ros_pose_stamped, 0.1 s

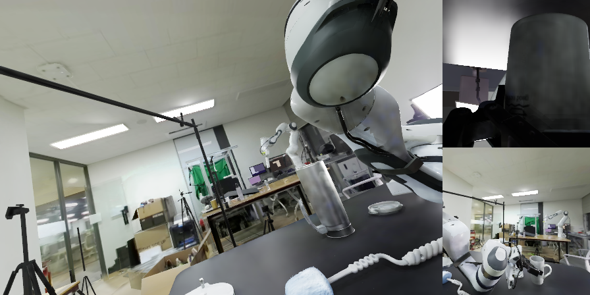R 655 -203 87, 57 -67 -47, 76 65 0, 82. Camera 21 411 263, 98 -3 21, 5 -94 -34
pose: {position: {x: 0.6549, y: -0.2033, z: 0.0866}, orientation: {x: 0.360, y: 0.777, z: -0.215, w: 0.469}}
gripper: {position: 0.0825}

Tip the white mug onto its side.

pose: {position: {x: 0.6542, y: -0.2025, z: 0.0916}, orientation: {x: 0.359, y: 0.779, z: -0.215, w: 0.468}}
gripper: {position: 0.0421}
